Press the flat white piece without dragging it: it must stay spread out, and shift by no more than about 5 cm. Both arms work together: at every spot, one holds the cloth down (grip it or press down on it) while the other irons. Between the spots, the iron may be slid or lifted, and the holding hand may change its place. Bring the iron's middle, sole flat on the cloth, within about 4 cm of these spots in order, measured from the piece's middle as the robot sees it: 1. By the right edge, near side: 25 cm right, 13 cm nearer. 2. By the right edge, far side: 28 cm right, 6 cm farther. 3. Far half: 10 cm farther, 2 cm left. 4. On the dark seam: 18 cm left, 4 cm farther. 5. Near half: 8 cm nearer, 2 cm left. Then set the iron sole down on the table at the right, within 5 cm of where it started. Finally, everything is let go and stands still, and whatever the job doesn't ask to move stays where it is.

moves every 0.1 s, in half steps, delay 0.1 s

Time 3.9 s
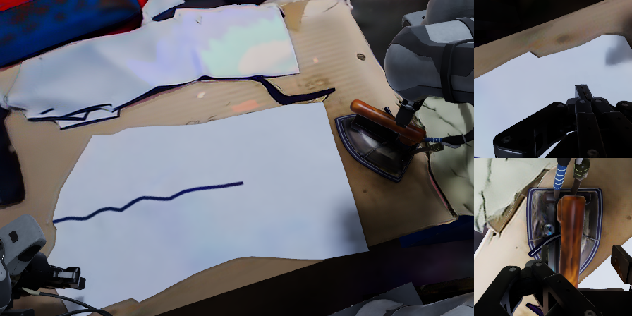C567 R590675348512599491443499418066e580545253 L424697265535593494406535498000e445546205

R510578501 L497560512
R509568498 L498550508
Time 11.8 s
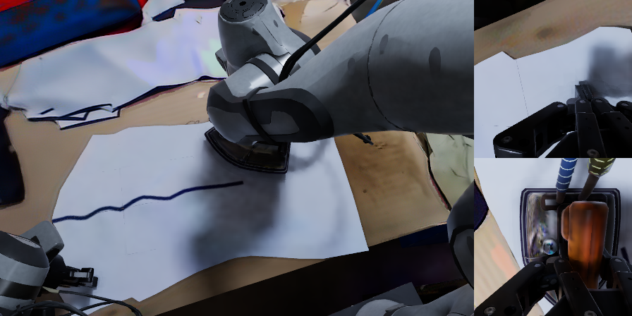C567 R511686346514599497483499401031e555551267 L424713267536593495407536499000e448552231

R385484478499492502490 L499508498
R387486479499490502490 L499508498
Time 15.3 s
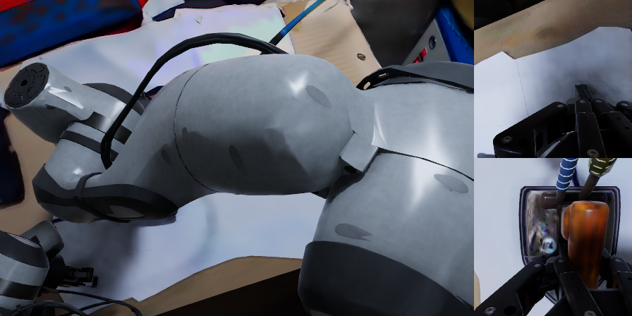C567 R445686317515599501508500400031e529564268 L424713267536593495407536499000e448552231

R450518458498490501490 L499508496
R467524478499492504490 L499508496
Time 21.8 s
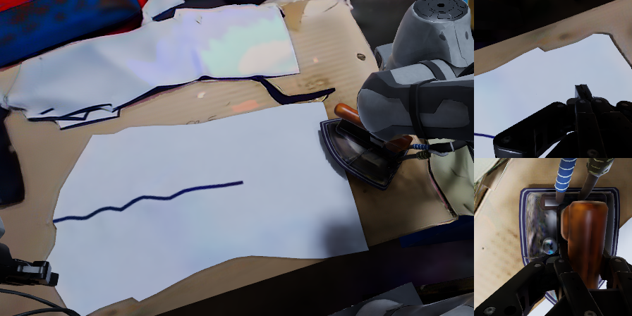C567 R582685341511599491440499420031e578545254 L419676265535593495406535498000e446546182

R539508530501506502490
R524516524
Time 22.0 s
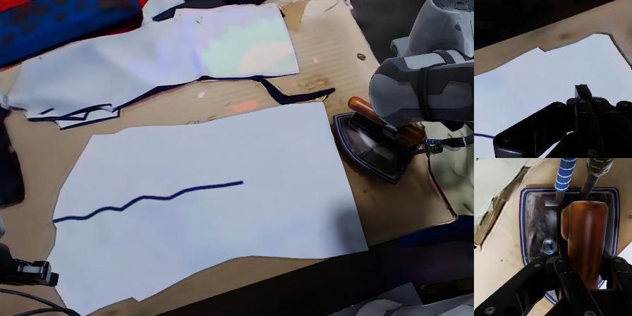C567 R588686344511599490437499422031e578546258 L419676265535593494406535498000e446546182

R510518515
R503514511
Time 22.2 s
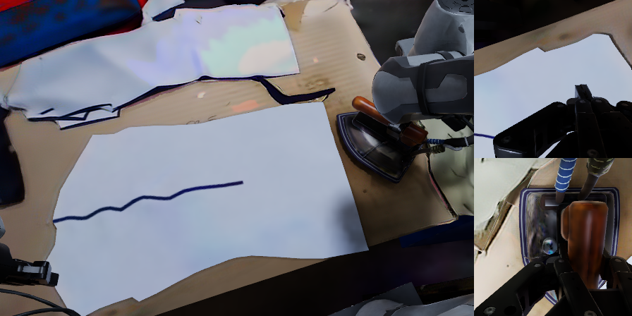C567 R590690346510599490437499422031e577547262 L419676265535593494406535498000e446546182

R500504508
R498498508
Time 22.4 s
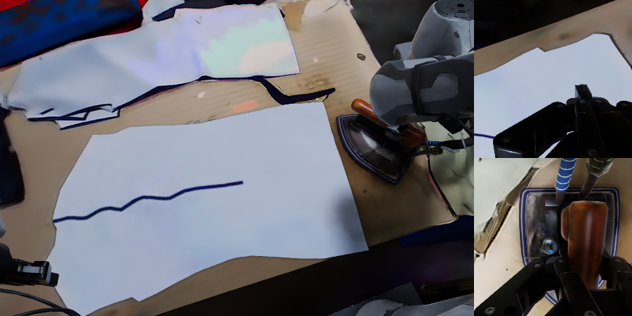C567 R591692346510599490437499422031e576548265 L419676265535593494406535498000e446546182

R498496508
R498498508
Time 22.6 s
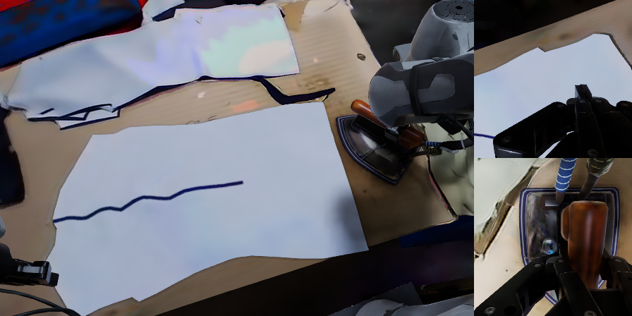C567 R591693346510599490437499422031e575548265 L419676265535593494406535498000e446546182

R498498508
R498500506
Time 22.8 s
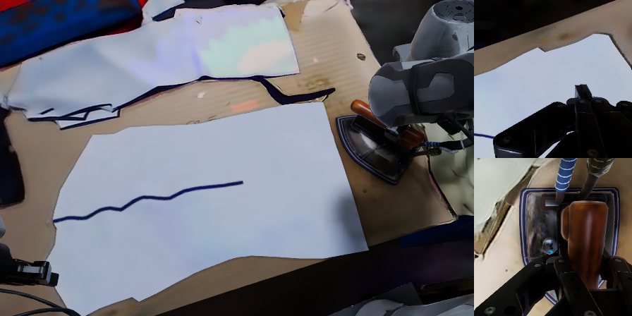C567 R591693346510599490437499422031e575548266 L419676265535593494406535498000e446546182

R498500506
R498500506
R498500506
R498500506
R499500504
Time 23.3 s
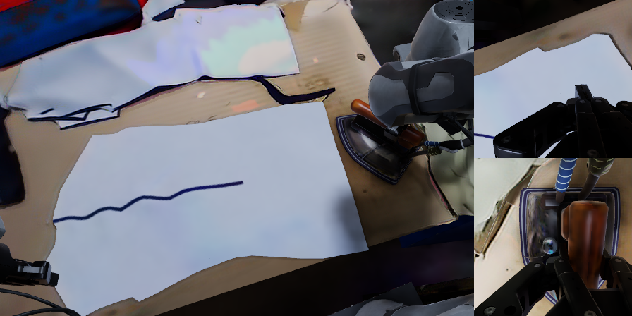C567 R591693346510599491437499422031e575548266 L419676265535593494406535498000e446546182

hold
hold
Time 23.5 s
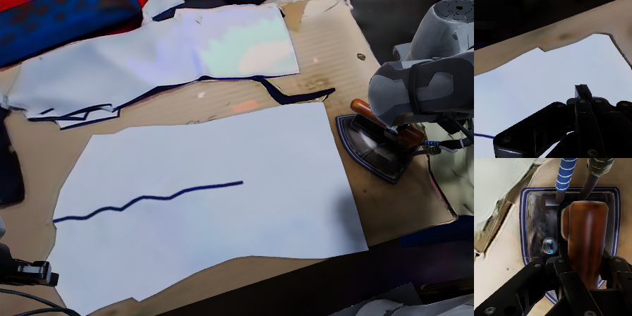C567 R591693347510599491437499422031e575548266 L419676265535593494406535498000e446546182

hold
R499498502501500498540 L500500500500500500540
R500496500501500498540 L500500500500500500540
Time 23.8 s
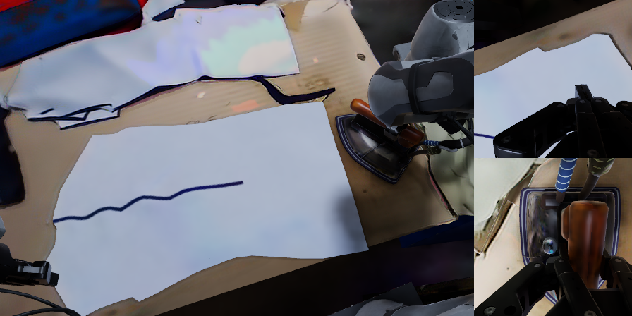C567 R591693347510599491437499422031e575548266 L419676265535593494406535498001e446546182

R498478501500502500540 L500500500500500500540
R495462494496502501540 L500500500500500500540
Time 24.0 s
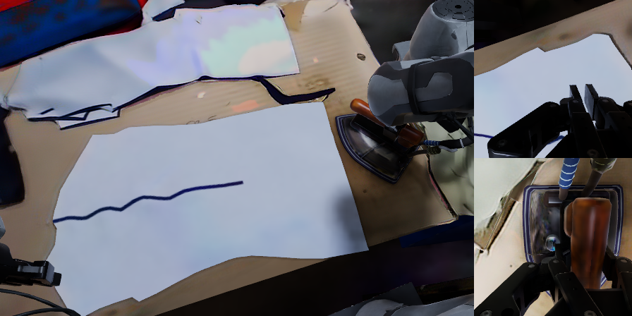C567 R590692348510599492437500422045e575548265 L419676265535593494406535498016e446546182

R492430498496500501538 L500500500500500500540
R490410499498500499529 L500500500500500500540
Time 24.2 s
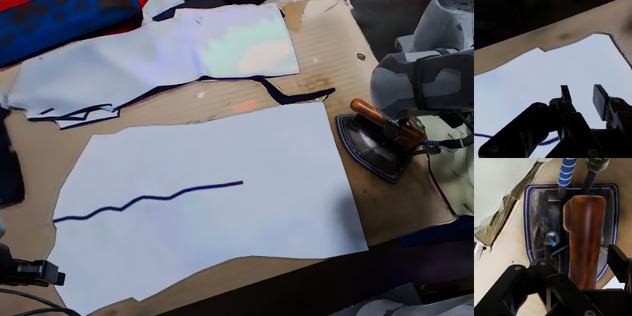C567 R590687349510599492437500423064e577547262 L419676265535593494406535498034e446546182

R490402499498500499519 L500500500500500500540
R491406495496500499510 L500500500500500500540
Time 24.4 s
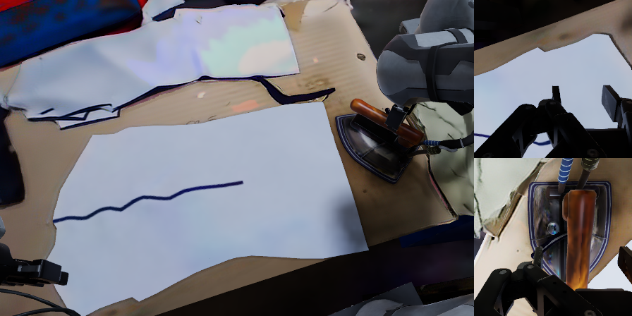C567 R589677350509599492437500423082e579546256 L419676265535593494406535498052e446546182

R495432496 L500500500500500500530
R495452496 L500500500500500500522
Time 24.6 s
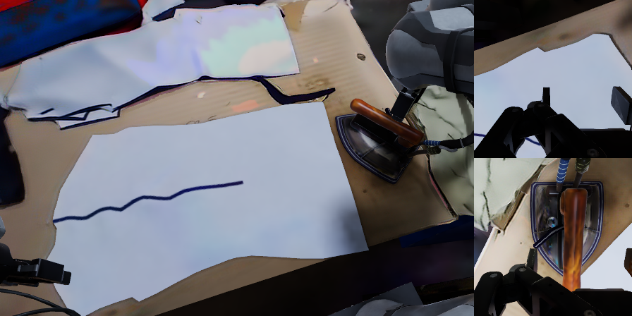C567 R588668350510599492437500423088e581545250 L419676265535593494406535498070e446546182

R500482494 L500500500500500500513
R500494492
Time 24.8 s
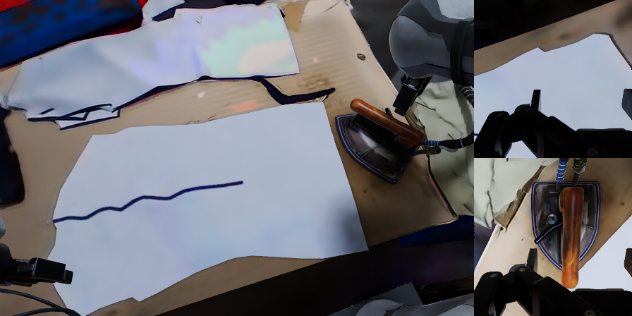C567 R587664351510599491437500423088e581545248 L419676265535593494406535498086e446546182

R501504490
R502502492
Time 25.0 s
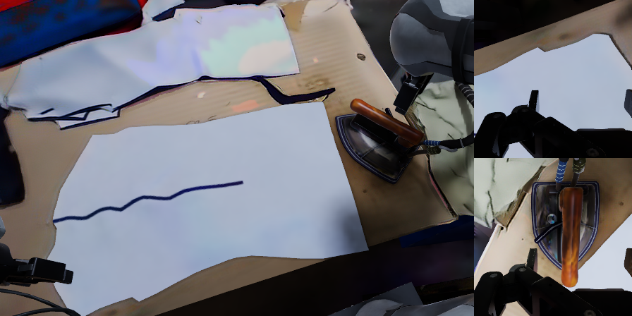C567 R587663350510599491437499423088e581545248 L419676265535593494406535498087e446546182

R502502492
R502502492
R502502494
hold
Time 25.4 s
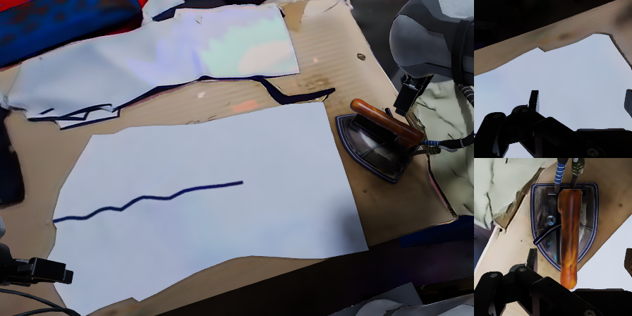C567 R587664350510599491437499423088e581545248 L419676265535593494406535498087e446546182

hold
hold
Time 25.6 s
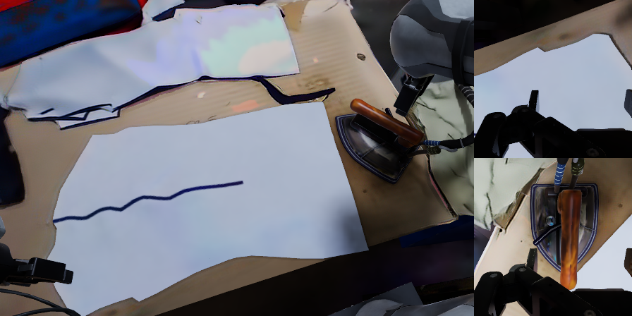C567 R587664350510599491437499423088e581545248 L419676265535593494406535498087e446546182

hold
hold
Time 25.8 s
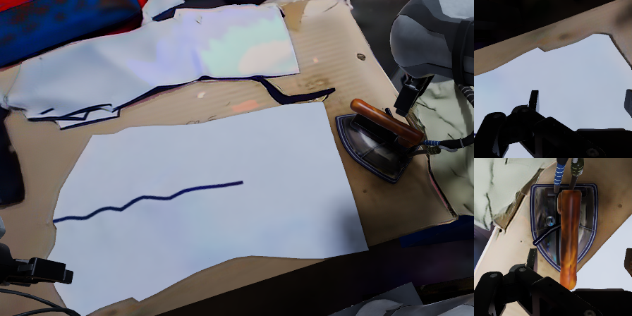C567 R587664350510599490437499423088e581545248 L419676265535593494406535498087e446546182

hold
hold
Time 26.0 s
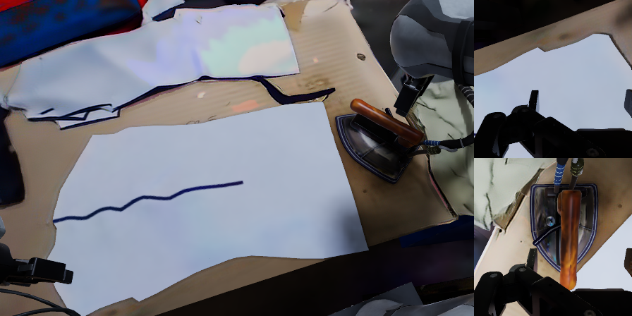C567 R587664350510599490437499423088e581545248 L419676265535593494406535498087e446546182

hold
hold
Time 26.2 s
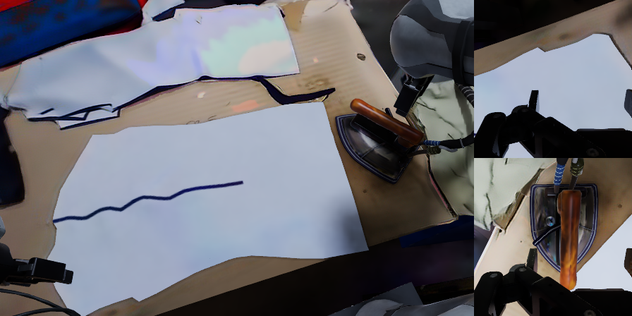C567 R587664350510599490437499423088e581545248 L419676265535593494406535498087e446546182

hold
hold
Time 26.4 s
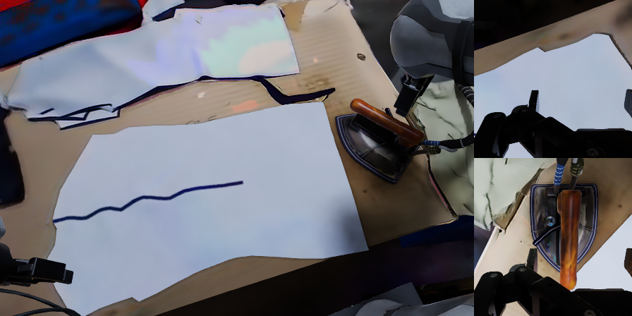C567 R587664350510599490437499423088e581545248 L419676265535593494406535498087e446546182

hold
hold
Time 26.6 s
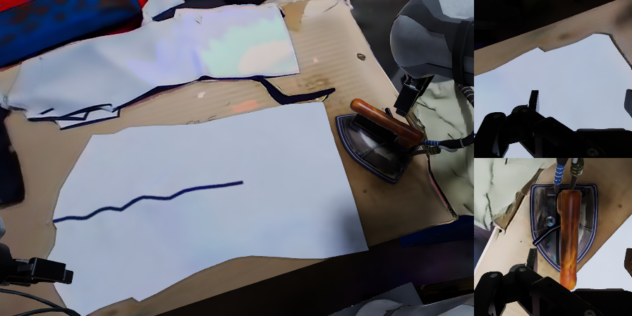C567 R587664350510599490437499423088e581545248 L419676265535593494406535498087e446546182

done
